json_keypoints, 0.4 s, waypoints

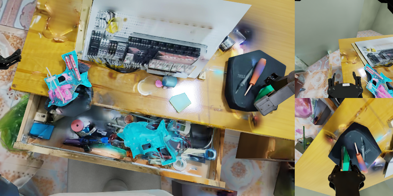R 370 -525 180, 11 -9 -99, 83 56 4, 29. L 469 317 239, 79 -24 -57, -30 -95 -1, 70. Camera 153 0 966, 23 -12 -97, -3 -99 12
{"right": {"points": [357.2, -514.4, 298.8, 349.8, -538.5, 178.9, 390.6, -510.9, 181.0]}, "left": {"points": [374.5, 345.4, 307.8, 455.3, 273.7, 238.7, 482.2, 359.9, 239.7]}}

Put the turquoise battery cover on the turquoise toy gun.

{"right": {"points": [356.7, -515.0, 298.4, 343.9, -542.9, 178.2, 395.5, -507.8, 180.9]}}
